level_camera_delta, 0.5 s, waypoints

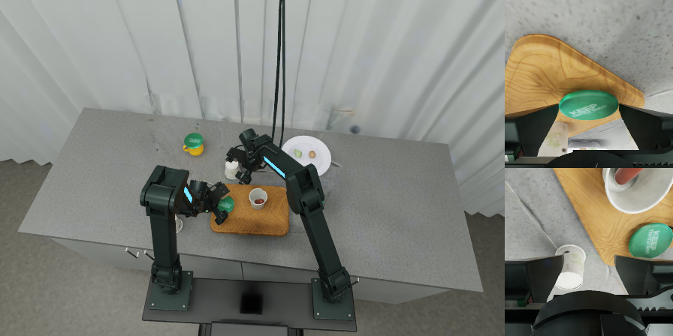R -22 1045 577, -25 96 7, -47 -5 -88, 62. L -128 1126 476, 45 83 34, -59 -1 81, 83. Camera 1169, 0 87 50, 100 0 0

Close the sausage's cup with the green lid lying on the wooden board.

R454510571520470537524 L570410502499489500494
